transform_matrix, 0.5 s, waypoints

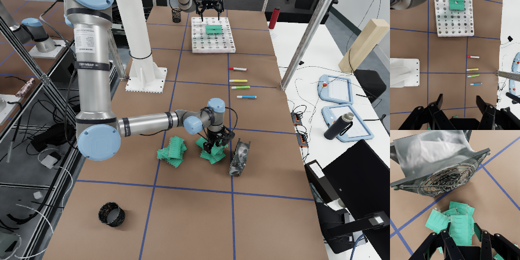R 492 -592 60, 5 -13 -99, -64 -77 7, 66. L 432 12 442, 13 -5 -99, 99 -1 13, 88. Camera 419 -1140 1004, -3 57 -82, 100 7 1
right matrix: 0.769 -0.638 0.047 0.492 -0.628 -0.767 -0.134 -0.592 0.121 0.074 -0.990 0.060; gripper: 0.066
left matrix: 0.017 0.991 0.130 0.432 0.999 -0.011 -0.051 0.012 -0.049 0.131 -0.990 0.442; gripper: 0.088

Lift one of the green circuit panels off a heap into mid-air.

right matrix: 0.770 -0.636 0.047 0.493 -0.626 -0.768 -0.134 -0.592 0.121 0.074 -0.990 0.053
left matrix: 0.016 0.991 0.130 0.432 0.999 -0.009 -0.051 0.012 -0.049 0.131 -0.990 0.442
